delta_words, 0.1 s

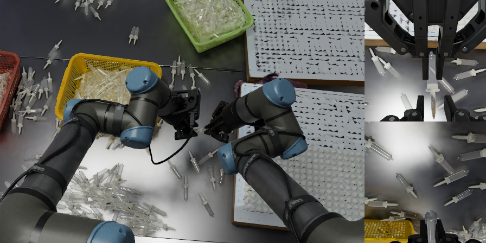R 82 1117 501, -51 86 4, -7 0 -100, 12. L 34 1117 502, 46 89 -4, -8 -1 -100, 28. Camera 1273, 0 90 43, 100 0 0

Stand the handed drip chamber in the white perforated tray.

R right 9 away 6 tipright 1 close 12 L left 37 up 34 away 3 tipright 1 open 2
